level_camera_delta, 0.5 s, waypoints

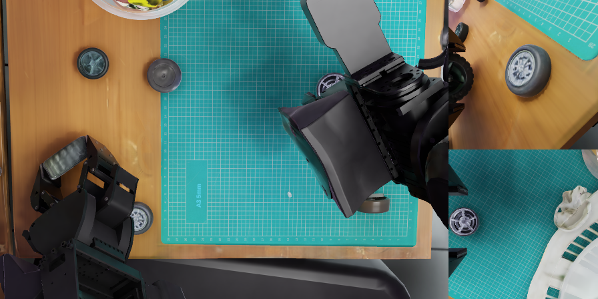R 139 663 -13, -8 99 15, 87 0 50, 58. L -154 687 -92, -25 75 61, -79 21 -57, 58. Camera 712, 2 99 -12, 100 -2 0

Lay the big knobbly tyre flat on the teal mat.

R500500500500500500499 L518472497490490481486
